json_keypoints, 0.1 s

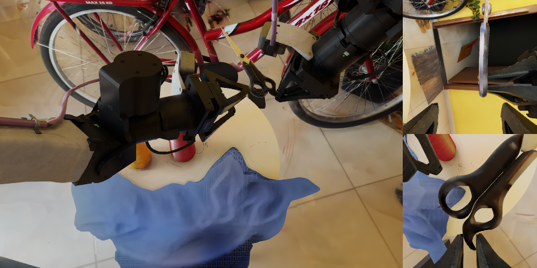R 376 -100 172, 1 48 -87, 96 -25 -13, 11. L 352 -19 173, 51 -81 -29, 1 -32 95, 53. Camera 45 -7 565, 52 8 -85, 9 -99 -4
{"right": {"points": [375.0, -158.3, 277.2, 361.4, -96.3, 174.3, 390.7, -104.0, 170.3]}, "left": {"points": [291.4, 78.5, 207.4, 352.6, -31.0, 207.8, 351.8, -7.2, 138.6]}}

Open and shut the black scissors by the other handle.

{"right": {"points": [373.7, -158.7, 280.1, 366.3, -97.8, 176.5, 385.5, -102.9, 174.0]}, "left": {"points": [293.8, 76.9, 213.0, 354.8, -32.4, 216.5, 356.0, -10.2, 147.9]}}
